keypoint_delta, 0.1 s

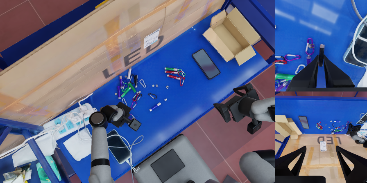R 308 776 159, -32 84 43, -81 0 -59, 89. L -66 1089 123, 17 98 -12, -56 -1 -83, 14. Camera 1102, 0 97 23, 100 0 0

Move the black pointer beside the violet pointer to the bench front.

L503486499503500503498499495
